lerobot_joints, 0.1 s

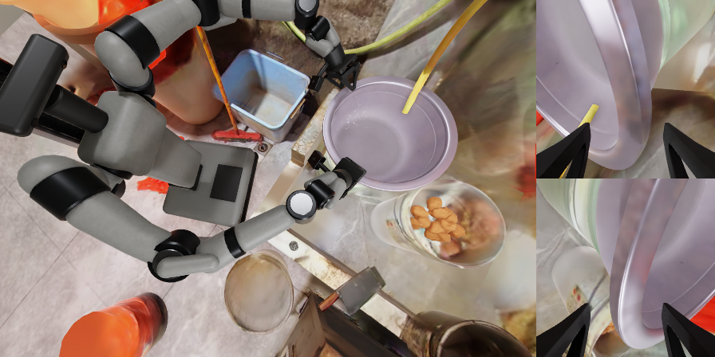R joints -62 21 -51 -74 -37 -15 -48, 626 17 506, 50 40 -77, 39 69 61, 54. L joints -57 61 -45 -73 -31 -36 -33, 588 327 513, 58 -27 -77, -53 59 -61, 54. Camera 465 -149 1063, -16 21 -97, 98 17 -12
{"right_j1.pos": -62.1, "right_j2.pos": 20.9, "right_j3.pos": -51.3, "right_j4.pos": -74.4, "right_j5.pos": -37.2, "right_j6.pos": -15.0, "right_j7.pos": -47.7, "right_grip.pos": 60, "left_j1.pos": -56.9, "left_j2.pos": 60.7, "left_j3.pos": -45.1, "left_j4.pos": -73.0, "left_j5.pos": -31.1, "left_j6.pos": -36.4, "left_j7.pos": -33.5, "left_grip.pos": 61}

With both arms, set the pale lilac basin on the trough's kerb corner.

{"right_j1.pos": -61.4, "right_j2.pos": 18.8, "right_j3.pos": -50.8, "right_j4.pos": -72.0, "right_j5.pos": -38.5, "right_j6.pos": -15.7, "right_j7.pos": -47.0, "right_grip.pos": 58, "left_j1.pos": -56.3, "left_j2.pos": 58.7, "left_j3.pos": -44.4, "left_j4.pos": -71.4, "left_j5.pos": -32.6, "left_j6.pos": -36.7, "left_j7.pos": -33.6, "left_grip.pos": 59}
